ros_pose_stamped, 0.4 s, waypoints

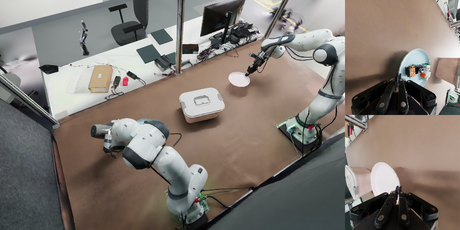R 562 -471 121, -2 56 -83, -2 -83 -56, 3. L 539 645 66, 4 -55 -83, 13 -83 55, 2. Camera -68 648 1243, 45 -25 -86, -49 -87 0
right_pose: {position: {x: 0.5623, y: -0.4712, z: 0.1213}, orientation: {x: -0.956, y: 0.005, z: 0.011, w: 0.293}}
right_gripper: {position: 0.0031}
left_pose: {position: {x: 0.5394, y: 0.6454, z: 0.0661}, orientation: {x: 0.955, y: 0.066, z: 0.001, w: 0.288}}
left_gripper: {position: 0.0024}

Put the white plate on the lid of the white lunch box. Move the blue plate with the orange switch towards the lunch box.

right_pose: {position: {x: 0.5409, y: -0.3428, z: 0.1907}, orientation: {x: -0.957, y: 0.017, z: -0.005, w: 0.288}}
right_gripper: {position: 0.0001}
left_pose: {position: {x: 0.4803, y: 0.5378, z: 0.0649}, orientation: {x: 0.956, y: 0.043, z: 0.013, w: 0.291}}
left_gripper: {position: 0.0000}
